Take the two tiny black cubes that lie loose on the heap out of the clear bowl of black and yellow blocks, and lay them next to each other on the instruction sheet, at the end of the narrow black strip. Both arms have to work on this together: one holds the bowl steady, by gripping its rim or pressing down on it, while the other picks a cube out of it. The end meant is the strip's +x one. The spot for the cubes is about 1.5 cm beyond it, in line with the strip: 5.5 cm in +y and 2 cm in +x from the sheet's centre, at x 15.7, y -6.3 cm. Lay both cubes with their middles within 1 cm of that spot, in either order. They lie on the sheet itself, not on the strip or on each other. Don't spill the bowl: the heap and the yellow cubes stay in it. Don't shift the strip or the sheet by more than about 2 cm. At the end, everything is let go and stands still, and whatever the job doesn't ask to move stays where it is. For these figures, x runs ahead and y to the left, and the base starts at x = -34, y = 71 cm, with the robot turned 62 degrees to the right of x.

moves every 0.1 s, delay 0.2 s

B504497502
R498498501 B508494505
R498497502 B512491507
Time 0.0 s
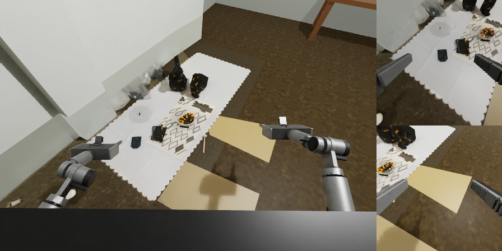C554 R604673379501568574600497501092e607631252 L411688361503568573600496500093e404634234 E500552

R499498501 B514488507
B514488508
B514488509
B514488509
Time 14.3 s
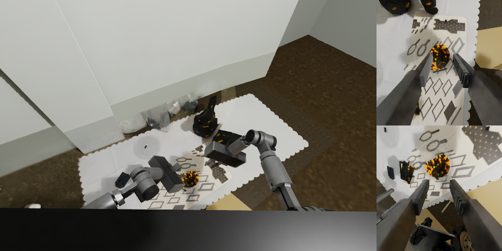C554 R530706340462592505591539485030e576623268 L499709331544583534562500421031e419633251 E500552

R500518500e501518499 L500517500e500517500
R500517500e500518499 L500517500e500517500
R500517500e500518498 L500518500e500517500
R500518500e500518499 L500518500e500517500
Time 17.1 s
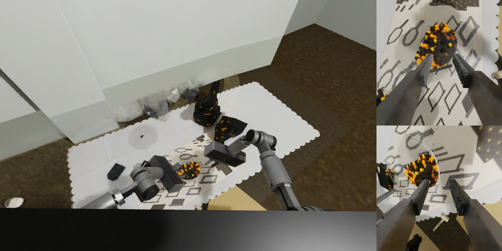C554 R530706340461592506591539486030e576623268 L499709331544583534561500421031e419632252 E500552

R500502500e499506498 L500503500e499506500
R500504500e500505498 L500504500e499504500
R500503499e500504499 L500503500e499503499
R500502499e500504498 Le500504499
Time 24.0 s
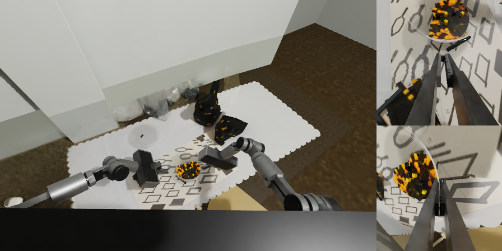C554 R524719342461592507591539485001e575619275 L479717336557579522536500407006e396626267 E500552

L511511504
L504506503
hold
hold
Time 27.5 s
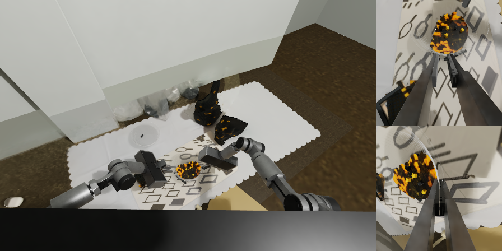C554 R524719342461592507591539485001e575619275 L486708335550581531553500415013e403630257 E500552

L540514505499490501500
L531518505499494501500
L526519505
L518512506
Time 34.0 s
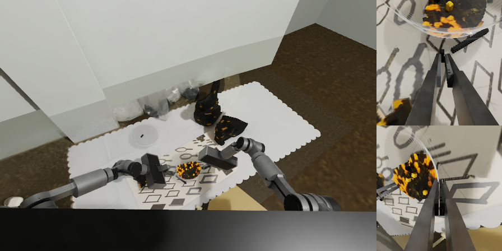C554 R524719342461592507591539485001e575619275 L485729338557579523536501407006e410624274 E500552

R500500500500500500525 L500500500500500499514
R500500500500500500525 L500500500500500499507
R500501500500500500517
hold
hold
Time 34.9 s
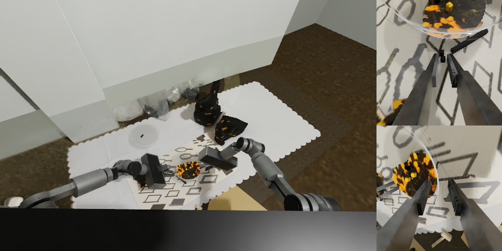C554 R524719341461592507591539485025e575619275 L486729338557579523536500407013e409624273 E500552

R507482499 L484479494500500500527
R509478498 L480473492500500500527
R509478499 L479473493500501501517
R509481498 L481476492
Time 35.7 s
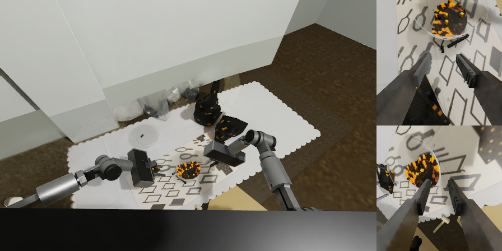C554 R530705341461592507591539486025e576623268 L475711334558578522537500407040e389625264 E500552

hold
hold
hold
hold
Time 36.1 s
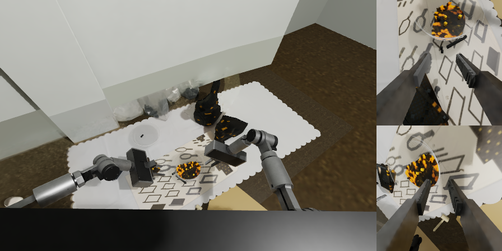C554 R530704340461592507591539486025e576623267 L474710334558578522536500407040e388625263 E500552

hold
hold
hold
hold
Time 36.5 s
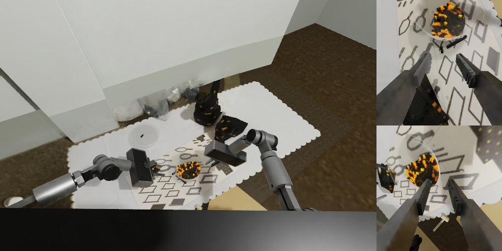C554 R530704340461592507591539485025e576623267 L474710334558578522536500407040e388625263 E500552

hold
hold
hold
hold
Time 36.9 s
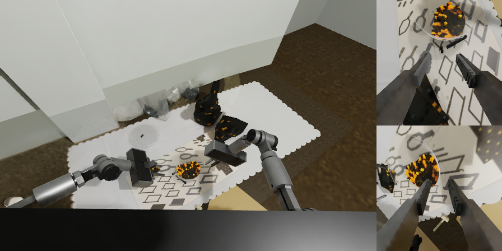C554 R530704340461592507591539485025e576623267 L474710334558578522536500407040e388625263 E500552

hold
hold
hold
hold
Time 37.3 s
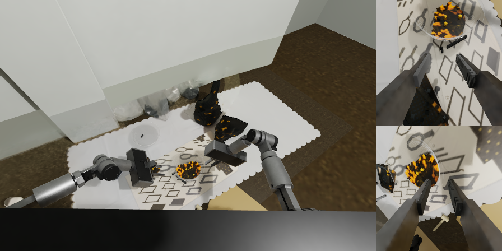C554 R530704340461592507591539485025e576623267 L474710334558578522536500407040e388625263 E500552

done
